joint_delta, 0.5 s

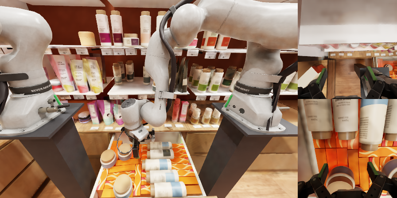R joints 71 75 14 -97 -48 160 -147, -4 45 272, 1 -9 -100, -100 -2 -1, 91. L joints 27 -86 32 -157 15 97 39, 137 683 956, 49 -1 -87, 1 -100 2, 91. Camera -427 -3 851, 89 -3 -46, -2 -100 1

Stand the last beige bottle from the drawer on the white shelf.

R502580502584483495496499 L500500500500500500500501
